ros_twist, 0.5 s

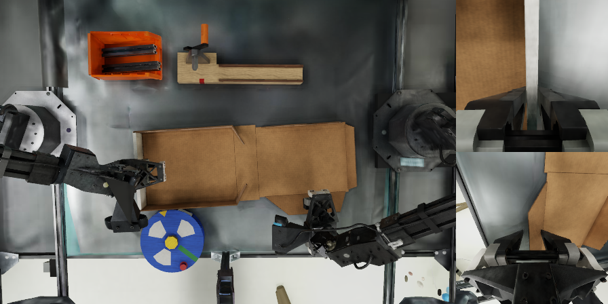R -199 -212 31, 18 2 -98, 98 5 18, 45. L -94 214 28, 0 -1 -100, -6 100 -1, 8. Camera -22 5 864, -3 -1 -100, 0 -100 1

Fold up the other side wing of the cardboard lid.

right_twist: {linear: {x: 0.000, y: 0.000, z: -0.015}, angular: {x: 0.00, y: 0.00, z: 0.00}}
right_gripper: {position: 0.046}
left_twist: {linear: {x: 0.000, y: 0.000, z: 0.000}, angular: {x: 0.00, y: 0.00, z: 0.00}}
left_gripper: {position: 0.000}
